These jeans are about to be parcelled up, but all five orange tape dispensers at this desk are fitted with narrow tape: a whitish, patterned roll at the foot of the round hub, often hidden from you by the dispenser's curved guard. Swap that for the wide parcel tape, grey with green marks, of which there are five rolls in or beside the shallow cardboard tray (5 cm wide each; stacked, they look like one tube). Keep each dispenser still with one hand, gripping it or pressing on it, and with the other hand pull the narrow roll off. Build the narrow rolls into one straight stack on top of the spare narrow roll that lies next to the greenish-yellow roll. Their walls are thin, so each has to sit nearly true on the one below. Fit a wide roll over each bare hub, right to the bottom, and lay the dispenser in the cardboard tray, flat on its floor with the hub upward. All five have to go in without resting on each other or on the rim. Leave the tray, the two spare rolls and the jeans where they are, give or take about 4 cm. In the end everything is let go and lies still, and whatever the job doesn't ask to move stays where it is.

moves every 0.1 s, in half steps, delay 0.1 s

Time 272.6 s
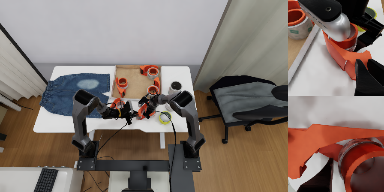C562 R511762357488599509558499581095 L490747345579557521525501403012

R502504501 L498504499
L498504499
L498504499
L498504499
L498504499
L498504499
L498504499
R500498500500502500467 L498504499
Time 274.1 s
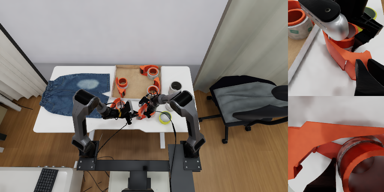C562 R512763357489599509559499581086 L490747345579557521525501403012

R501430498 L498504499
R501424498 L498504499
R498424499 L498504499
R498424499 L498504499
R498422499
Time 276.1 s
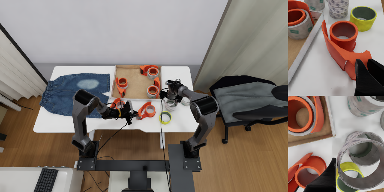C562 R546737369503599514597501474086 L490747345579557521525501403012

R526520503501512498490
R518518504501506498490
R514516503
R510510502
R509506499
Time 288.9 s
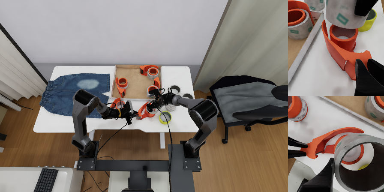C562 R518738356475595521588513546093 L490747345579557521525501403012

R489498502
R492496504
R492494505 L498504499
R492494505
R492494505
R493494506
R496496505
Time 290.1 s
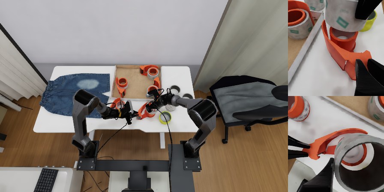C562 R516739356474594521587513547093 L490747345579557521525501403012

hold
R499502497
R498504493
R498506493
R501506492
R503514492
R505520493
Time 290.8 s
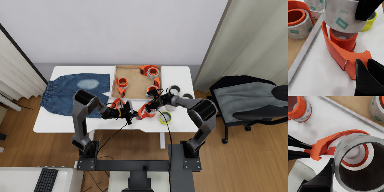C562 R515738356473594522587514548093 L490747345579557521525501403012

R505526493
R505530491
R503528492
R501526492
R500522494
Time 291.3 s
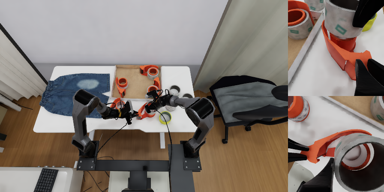C562 R515742356474594522587513548093 L490747345579557521525501403012

R500518494
R499516496497500497490 L498504499
R501514496496500494490 L498504499
R499512497493502489490 L498504499
R498508499492502486490
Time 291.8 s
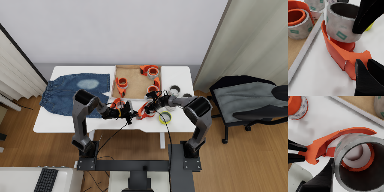C562 R514745356475595521587512548093 L490747345579557521525500403012

R501508498491502484490
R501508498489502483490
R501508498489502483490
R501508496489502483490
R503504497494500487490
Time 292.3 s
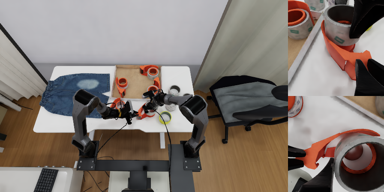C562 R513746357484597516588506547093 L490747345579557521525500403012

R506502496496500492490
R506502496
R506502496
R506502496
R506502496
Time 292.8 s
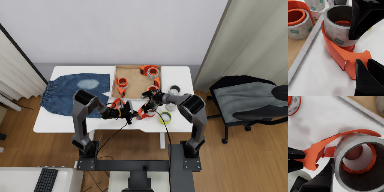C562 R512746357488598515588504547093 L490747345579557521525500403012

R506502496
R504502495
R503502497
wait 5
R500506500496500494490
R497512501492500486490
R497526501492500486490
R497536501495502490490
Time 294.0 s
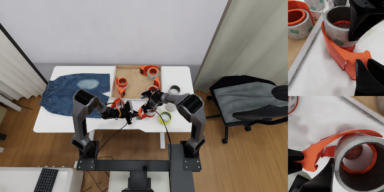C562 R512748357492599513588501547093 L490747345579557521525500403012

R499546502
R497550503 L498502499
R496542505 L498502499
R496534505 L496504499
R496520505 L496502499
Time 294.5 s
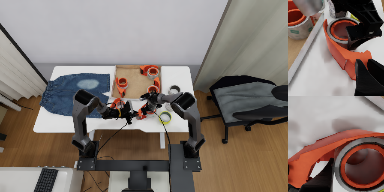C562 R513756356497599509588498547093 L490747346579557521526500403012

R496510505 L499502497
R497504503
R497504503
R497504503
R497504503
R497504503501500503514
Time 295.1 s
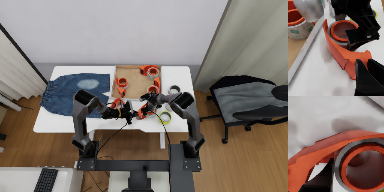C562 R513758357496599510588498547093 L490747346579557521526500403012

R497502503501500503508
R497502501501500503507
hold
R504500495
R503498497
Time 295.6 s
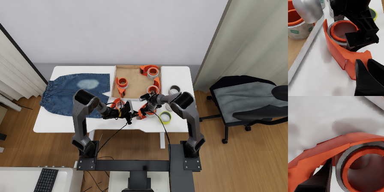C562 R512758357495599512588499547100 L490747346579557521526500403012

R503496497
R503494497
R503478497
R503462499
R503438499 L498486499
R500422500 L498468499
R519416507504504501500 L499456508503498503500
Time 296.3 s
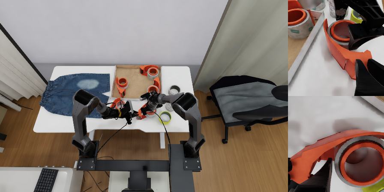C562 R513753356496599511588499547100 L490747346578558521526500403012

R538416514505508504500 L504444518508498501500
R573416516508514507500 L513438552519492501535
R605418511508520507500 L524432585530488500535
R624420499511524506500 L535428626538482507521
R631422491512526507500 L540424653544476514500
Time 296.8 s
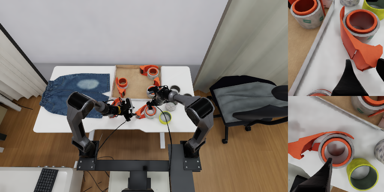C562 R525736359493598517592500538100 L485746353566569529532508406045

R625432478515524505500 L544426653535472521500
R620442469515524505500 L547432639523472523500
R598456464513520505500 L565448590501480520500
R581464464512518502500 L582458549486488516500
R556476469508512501500 L607462499471502504500
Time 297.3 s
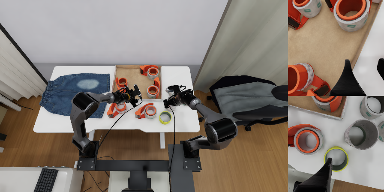C562 R549723354493596528598501521100 L489742378539580546544528415046

R540484478506510500500 L626464463461514496500
R522492487 L624464445464520489500
R511494493 L607466447473520486500
R503496497 L575472470486514486500
L554476488496508488500
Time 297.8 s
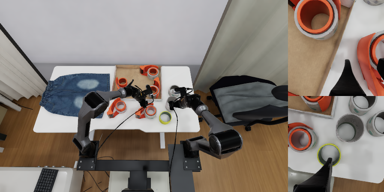C562 R555721351494595532599501516100 L504744368535592517537503407046

L540472508507502488500
L536466519514500486500
L535460526516500485500
L535458528518500485500
L534458529518498485500
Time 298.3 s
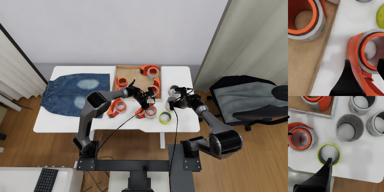C562 R556721351494595532599501516100 L506746363535594507534495406046

L534458529518498485500
L530462528517498487500
L523468523514498490500
L513476517509498493500
L505486508506500496500
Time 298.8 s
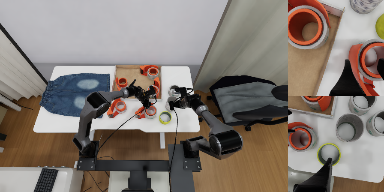C562 R556721351494595531599501516100 L510742366539591513533499406046

L501496504
hold
L496504499
L496504499
L496504499
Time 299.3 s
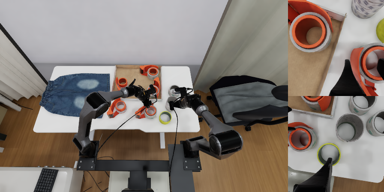C562 R556721351494595531599501516100 L511741367541590515534500406046

L496504499
L496504499
L496502499
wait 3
L503502497497506501500
L507504494500514500500
L512506491500524500500
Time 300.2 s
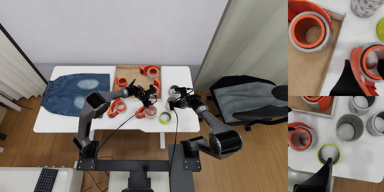C562 R556721351494595531599501516100 L511741367541590514532500405046

L516508491499528502500
L516514491499530502500
L514518490497528501500
L509536493497518501500
L506552496497510501500
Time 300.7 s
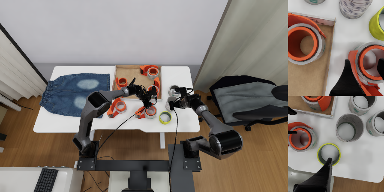C562 R556721351494595531599501516100 L513742365543590507515501401046

L504564499
L504568501
L500562500
L499556497
L499538497
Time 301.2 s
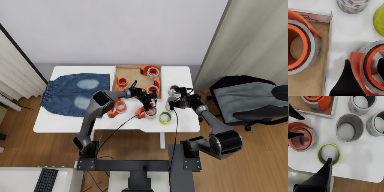C562 R556721351494595531599501516100 L514752365543590505512500401046

L499524497
L499516497
L498512499
L499510497
L498506499
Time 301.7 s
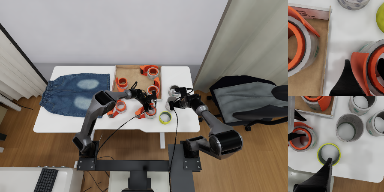C562 R556721351494595531599501516100 L514755365543590505512500401046

L500502500500500500461
L500500500500500500461
L500500500500500500476
L500500500500500500481
L500500500500500500481
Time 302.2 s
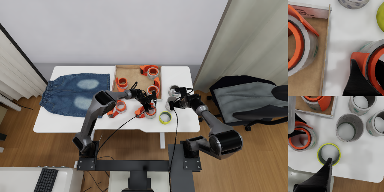C562 R556721351494595531599501516100 L514756365543590505512500401028

L500500500500500500481
L500484500
L498466499
L500442511501496498490
L504418523503492497490
L506390549507480492490
L505370574511470487490
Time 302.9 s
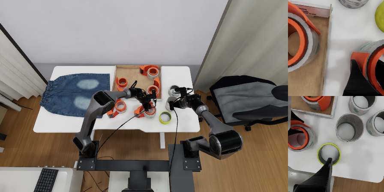C562 R556721351494595531599501516100 L513753365541591504513499401028

L482360596509452486490
L458360604506438489490
L431380613500424494490
L415400616497416497490
L413434626497410497490
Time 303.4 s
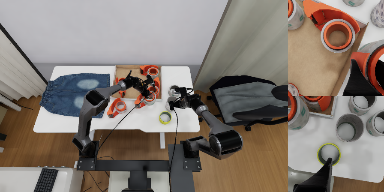C562 R556721351494595531599501516100 L506732384539590522549500413028

L417456634499410497490
L435486642504416495490
L448514647505422493490
L464540634507436494490
L476552619508448495490
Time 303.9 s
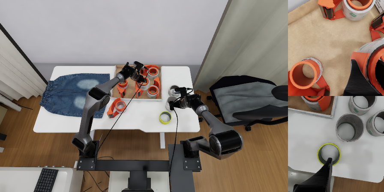C562 R556721351494595531599501516100 L491733411520590538589499454028

L484554579505466498490
L488550549502478501490
L494528523500490500490
L498508512502494501490
L502484511504496499490
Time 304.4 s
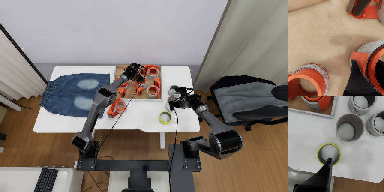C562 R556721351494595531599501516100 L487751421510592538596501472028

L505470515508498496490
L505464517510498497490
L505462515510498497490
L507462515510498497490
L507462515510498497490
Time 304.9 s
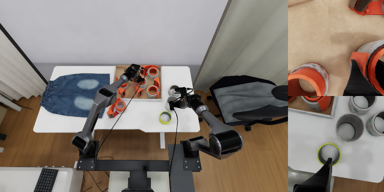C562 R556721351494595531599501516100 L487752421509592537596501473028

L508466514508500496490
L507470511506500496490
L506478507
L503488503
L503496499
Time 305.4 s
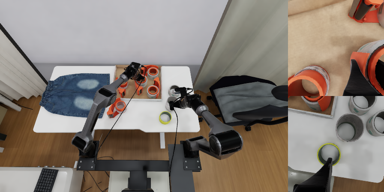C562 R556721351494595531599501516100 L487748423510591540596501473028

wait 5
L504520499500496500490
L509536499498490499490
L509546499498490499490
L506556500499492502490
L502542501
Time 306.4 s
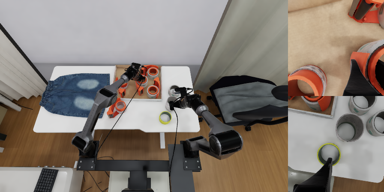C562 R556721351494595531599501516100 L488751423510591540597500477028

L501526504
L499514504
L499510502
L499510502
L499512502
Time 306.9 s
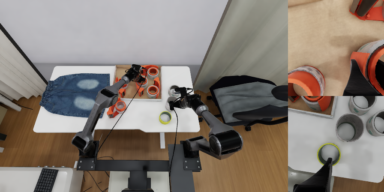C562 R556721351494595531599501516100 L488754423509591541598500478028

L499510502500500500520
L500506500500500500520
L500504500500500500515
L498510495
L496510494
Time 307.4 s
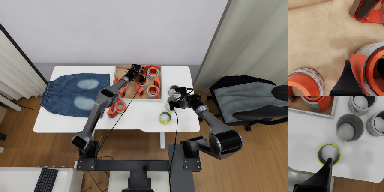C562 R556721351494595531599501516100 L489754424509590542598500479046

L498510495
L498508495
L498506495
L498504495
L498486495
L496466494
L496438494
L496408499
L476398506501492496500
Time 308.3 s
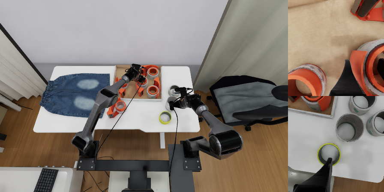C562 R556721351494595531599501516100 L488751423507591541598501479046

L455402511501482492500
L423446502492472493482
L398488488484464496482
L394528474477466500491
L407550464473470503500
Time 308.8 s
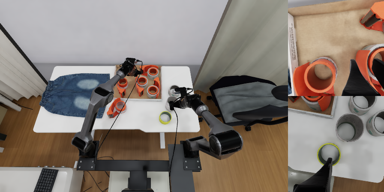C562 R556721351494595531599501516100 L478738424504592540600499492029

L433542467480478503500
L459530472485484501500
L478510484492490499500
L488498493497494497500
L491492497
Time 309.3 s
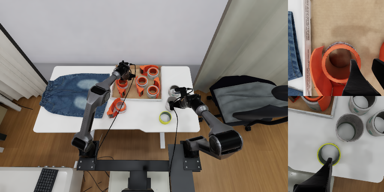C562 R556721351494595531599501516100 L467746419497596529600502503029

L490492498
L494494500
L494494500
L496494501
L497496501
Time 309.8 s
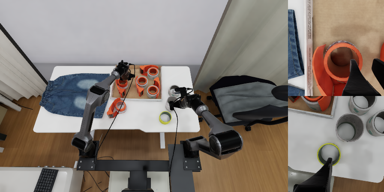C562 R556721351494595531599501516100 L466745418497596529600501504029

hold
hold
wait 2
L502514501
L504528499
L504542501
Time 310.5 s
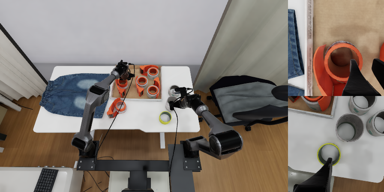C562 R556721351494595531599501516100 L466745419498596529600500505029

L503556499
L501560498
L499556497
L499538497
L498524499
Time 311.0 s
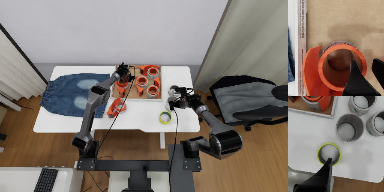C562 R556721351494595531599501516100 L467752419499596529600499506029

L496516499
L496514499
L496514499
L496514499
L496512499499502504471
L498508499499502504471
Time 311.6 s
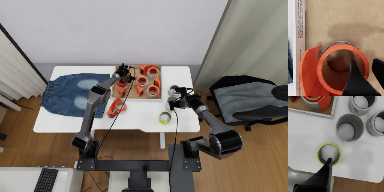C562 R556721351494595531599501516100 L467754418499596529600499506022

L500502500499502502485
L500500500500502500491
L500500500499502502491
L500500500499500502491
L500480500
L501462498
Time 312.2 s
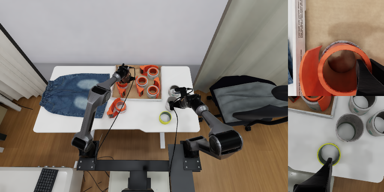C562 R556721351494595531599501516100 L466755418498596529600500505010

L508432496503502499491
L515404499508504495491
L542386466511516493491
L563384432510524495491
L587406391506534496491
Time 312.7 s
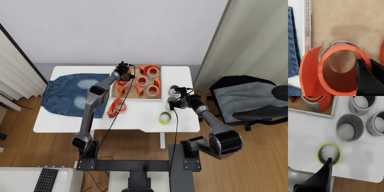C562 R556721351494595531599501516100 L468744415498596530600501503010

L601428371503542497491
L607448365504548495491
L607458365506550496491
L612468368507550492491
L618474371507552492491
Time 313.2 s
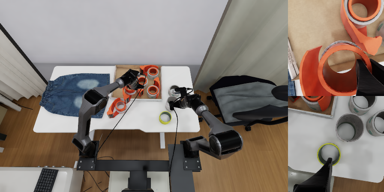C562 R556721351494595531599501516100 L487734389507596529596501473010

L623486374508552490491
L624498377508552490491
L620516386505550491491
L615532395505546493491
L583552418500534500491
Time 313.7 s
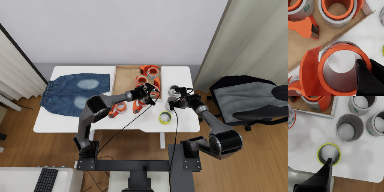C562 R556721351494595531599501516100 L510736364520594527581500441010

L556568435496524505491
L525556462496514505491
L511536481497508503491
L508510495
L508498496
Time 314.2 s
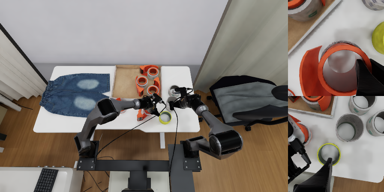C562 R556721351494595531599501516100 L517749353518596521572501431010

L510492497
L510490497
L510490497
L509490499
L507490498
L507492498
L505492498
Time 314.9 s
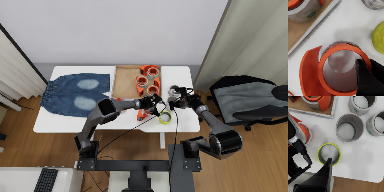C562 R556721351494595531599501516100 L517750353519596521571501430010

L503492499
L502494501
L502494501
hold
hold
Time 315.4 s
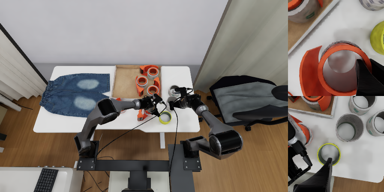C562 R556721351494595531599501516100 L518749353520596521571501430010

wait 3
L501518498500506500491
L499538496500510500491
L499550496500510500491
L495560496499506504491
L490550498
L489534500
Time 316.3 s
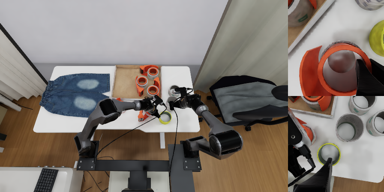C562 R556721351494595531599501516100 L520753352522595520568500426010

L489522500
L491518501
L491518501
L489518500
L491516501499498504520
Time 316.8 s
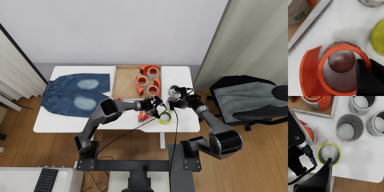C562 R556721351494595531599501516100 L519755352522596520567500426010

L492510504499498502520
L494504504500500500515
L495504502
L496504499
L497504497
